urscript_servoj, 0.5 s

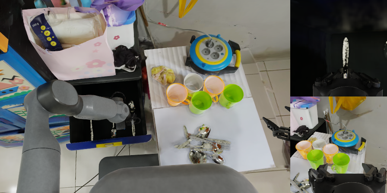R joints 41 -54 -65 123 55 -33 -50, 296 -465 246, 76 27 -59, 35 -94 2, 89. L joints 163 84 -59 -73 13 -4 14, 425 29 -226, 7 -22 -97, -1 98 -22, 11. Camera 102 -17 976, 36 -2 -93, -6 -100 0
servoj([0.7206, -0.9482, -1.1259, 2.1507, 0.9597, -0.5805, -0.8771]) # right
rq_move(0) # right
servoj([2.8379, 1.4622, -1.0290, -1.2683, 0.2325, -0.0697, 0.2382]) # left
rq_move(224) # left

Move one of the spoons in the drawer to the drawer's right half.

servoj([2.8423, 1.4598, -1.0357, -1.2636, 0.2364, -0.0718, 0.2326]) # left
rq_move(255) # left
